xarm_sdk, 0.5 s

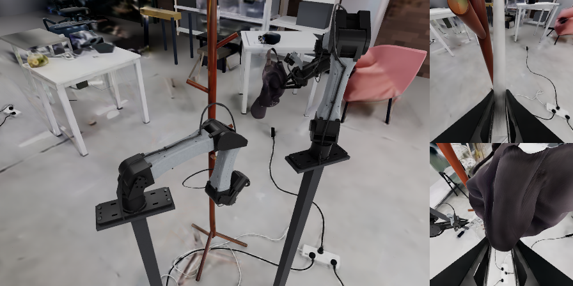R 328 -361 1137, 50 60 -62, 76 -64 0, 33. L 227 -55 773, 86 -25 -44, -28 -96 -2, 20. Camera -548 276 1620, 75 -28 -60, -35 -94 0
right.set_servo_cartesian([328.1, -360.8, 1136.5, -179.9, -51.6, 49.8])
right.set_gripper_position(286)
left.set_servo_cartesian([227.2, -54.6, 773.0, -177.2, -63.7, -19.1])
left.set_gripper_position(169)

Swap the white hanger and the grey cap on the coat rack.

right.set_servo_cartesian([328.1, -360.7, 1136.4, -179.9, -51.6, 49.8])
right.set_gripper_position(199)
left.set_servo_cartesian([226.8, -46.4, 758.0, -177.0, -64.0, -17.9])
left.set_gripper_position(0)
